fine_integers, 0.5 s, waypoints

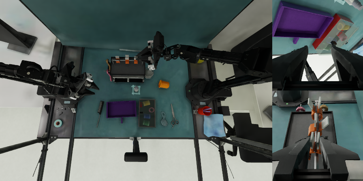R 148 -11 243, 1 94 -35, 100 -1 0, 12. L -38 222 221, -9 -58 -81, 53 -72 45, 34. Camera -154 5 783, 21 -1 -98, 1 -100 1
14788,-1096,24287,-14758,-14588,-10209,1183,-3768,22197,22086,24597,6761,-3367,3355

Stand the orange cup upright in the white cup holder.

14717,-1107,24257,-14715,-14653,-10200,6654,-3785,22215,22057,24602,6757,-3371,3362
